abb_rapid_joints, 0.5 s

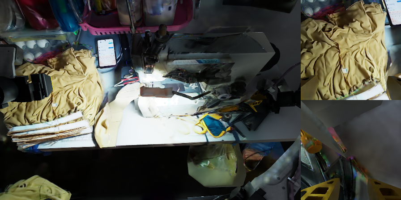R joints -47 150 111 -66 -40 -114, 371 -468 39, 35 58 -73, 87 -48 3, 30. L joints 18 71 51 -26 13 13, 343 305 255, 71 0 -70, 0 -100 0, 80. Camera 49 -2 649, 49 -5 -87, -6 -100 3
T_ROB_R: MoveAbsJ [-47.1,149.8,110.9,-65.9,-40.2,-113.9], vmax, fine, tool0;
T_ROB_R: g_MoveTo 30.2;
T_ROB_L: MoveAbsJ [18.2,71.2,50.5,-25.5,13.3,13.2], vmax, fine, tool0;
T_ROB_L: g_MoveTo 79.7;

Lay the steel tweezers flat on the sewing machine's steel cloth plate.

T_ROB_R: MoveAbsJ [-46.0,153.0,109.8,-64.1,-41.7,-114.9], vmax, fine, tool0;
T_ROB_R: g_MoveTo 29.4;
T_ROB_L: MoveAbsJ [18.2,71.2,50.1,-25.4,13.4,13.3], vmax, fine, tool0;
